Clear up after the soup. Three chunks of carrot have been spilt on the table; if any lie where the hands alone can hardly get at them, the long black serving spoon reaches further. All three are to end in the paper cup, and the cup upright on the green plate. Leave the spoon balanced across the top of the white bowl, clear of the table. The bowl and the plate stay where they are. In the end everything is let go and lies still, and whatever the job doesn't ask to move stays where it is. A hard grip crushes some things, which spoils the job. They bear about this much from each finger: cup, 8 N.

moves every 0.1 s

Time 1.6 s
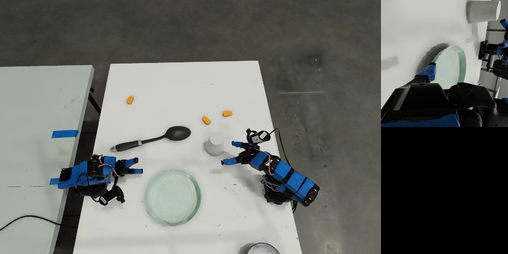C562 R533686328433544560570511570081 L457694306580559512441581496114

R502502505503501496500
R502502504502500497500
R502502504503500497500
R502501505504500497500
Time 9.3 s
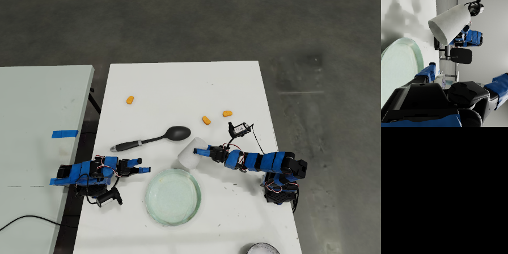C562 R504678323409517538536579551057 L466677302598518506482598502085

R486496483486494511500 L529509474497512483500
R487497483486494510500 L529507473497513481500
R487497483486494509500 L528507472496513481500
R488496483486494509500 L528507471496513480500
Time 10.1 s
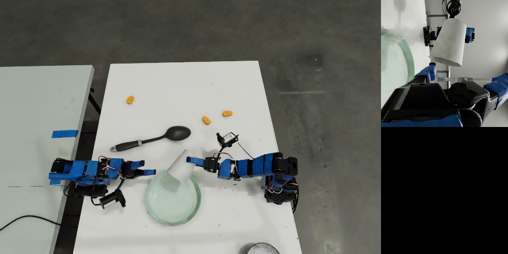C562 R495676310402506517509598516057 L470675300600508501492600502085

R494497488491496505500 L518513478497510488500
R495499489493496504500 L516514480498509490500
R495498490493496504500 L514516481498508491500
R496499491493497503500 L513517483498508493500
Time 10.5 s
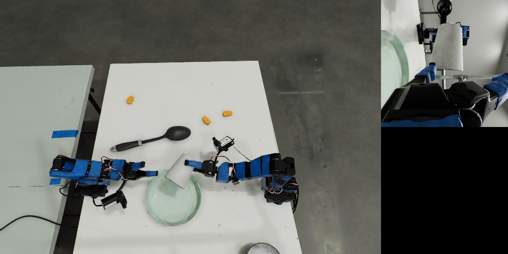C562 R493676306401503512504600506057 L472674298600502499498600501085

R497498493494497503500 L511517484498507495500
R497499493495497503500 L510518486498506496500
R497499493494497503500 L508519487499506498500
R497499493494497502500 L507520489499505500500
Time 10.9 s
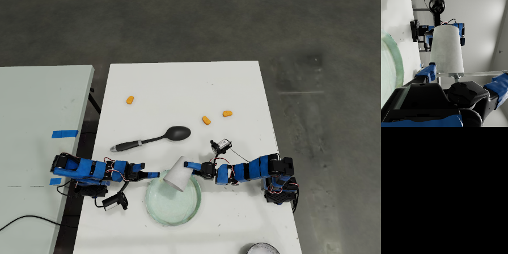C562 R492675303400501508501600498057 L473673297600497496504600501085

R498498496497498502500 L506520490499504501500
R499499498 L505520492500504503500
L504521493500503505500
L504521495500502506500
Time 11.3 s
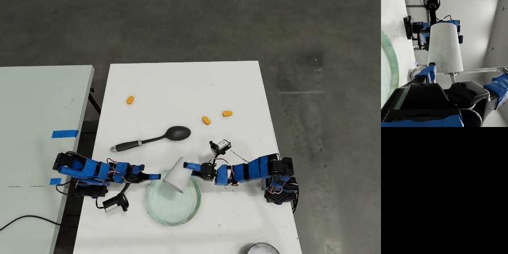C562 R492675303400501508501600497057 L474673295599491494509600500085

L503521496501502508500
L503522498501501510500
L503521499501500511500
L503520499501500510500
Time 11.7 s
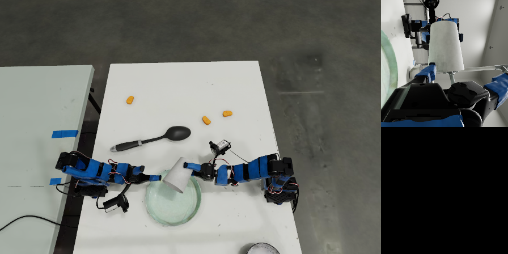C562 R492675302400500507500600497057 L474673295599489493511599499085

L502520499501500510500
L502520500502500511500
L502516500501500509500
L501512500501500507500
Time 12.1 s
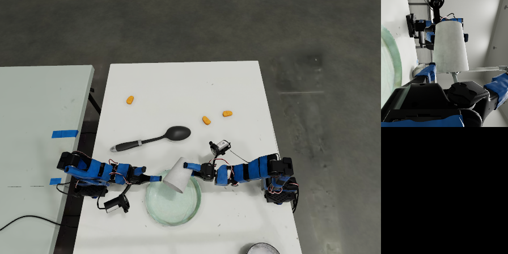C562 R491675302400500507500600497057 L474676294600493493507600500085

L501509500501500505500
L500506500501500503500
L500504501
hold
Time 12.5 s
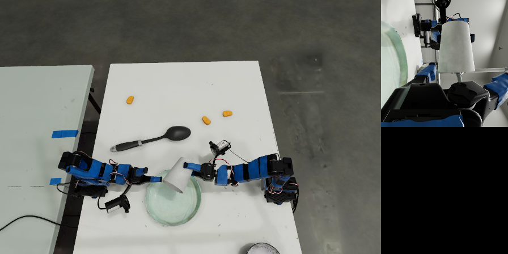C562 R491675302400500507500600496057 L475678294600497493503600500085

hold
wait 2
L505500499
L511500499
L518501499500499501500
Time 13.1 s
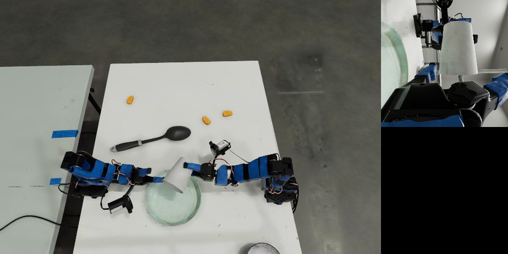C562 R491675302400500507500600496057 L477678294600498493502600500085

L521502500
L513501501
L511500501
L514499501
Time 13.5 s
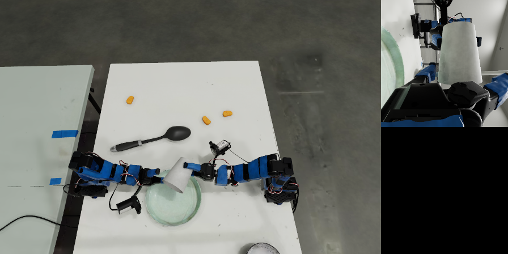C562 R491675302400500507500600496057 L483678294600498493502600500085

L513499501
L510499501
L509499501
L508500502
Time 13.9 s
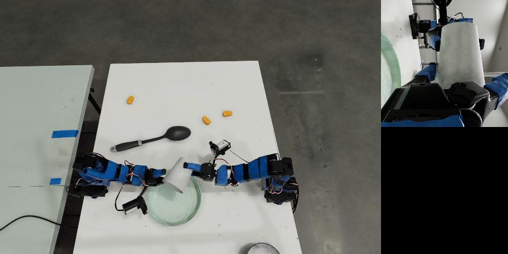C562 R491675302400500507500600496057 L488678293600497493503600500085

L506499501
L506499501500499500495
L507499501500499500495
L505500502500499501495
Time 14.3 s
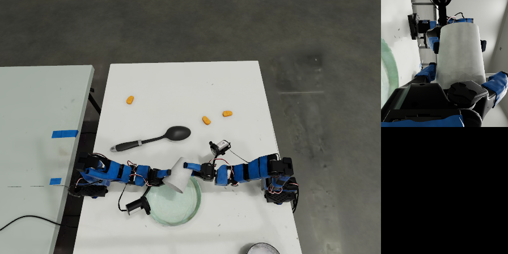C562 R491675302400500507500600496057 L491677293600498493502600500081

L502500502500499501493
L501500502500499500493
L501499502500499500493
L500499502500499500493
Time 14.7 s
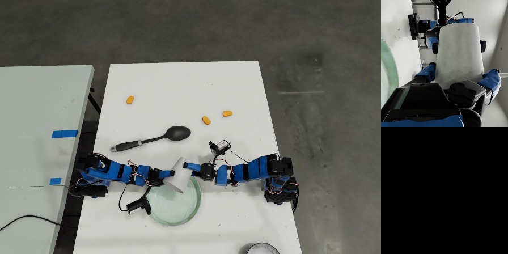C562 R491676302400501507500600496057 L491677293600498493502600500072

L500500502500499500493
L500501502500499500493
L500500502500499500493
L500501502500499501495
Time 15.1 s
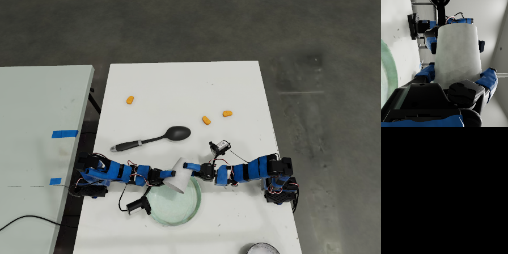C562 R491676302400501507501600496057 L491677293600498493502600500070

L500501502500499500495
L500501501500500500507
hold
hold
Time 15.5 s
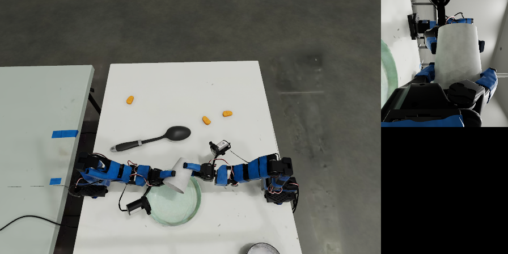C562 R491676302400501507501600496057 L491677293600498493502600500070

hold
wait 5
R500500500500500500520
R500500500500500500520
R500499500500500500513
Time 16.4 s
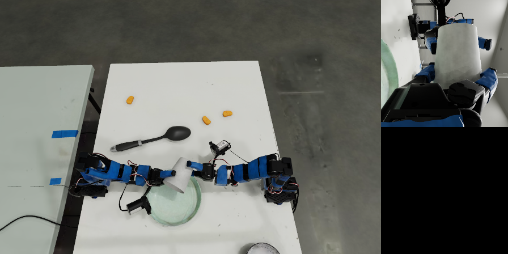C562 R491676302400501507501600496073 L491677293600498493502600500070

hold
hold
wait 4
R505500499
R510500498
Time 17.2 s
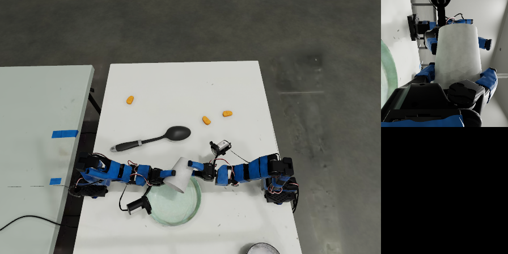C562 R492675302400500507500600496075 L491677294600498494502600500069

R516501498
R520504498 L500498498500501500507
R520509506505503495500 L500498496497502500500
R519510515509507492500 L500498494494502501507
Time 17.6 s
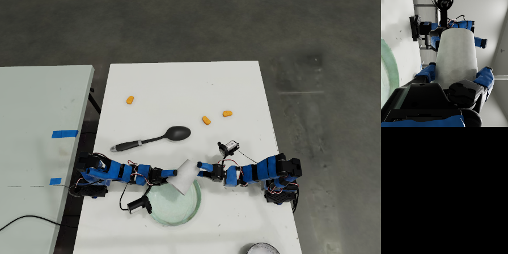C562 R500676302400501508501600500075 L491678294600499494500600498065

R500500500500500500500 L500500500500500500500
R500500500500500500500 L500500500500500500507
R504504503503502497500 L500500497
R503505502502501497500 L500498497499501500507
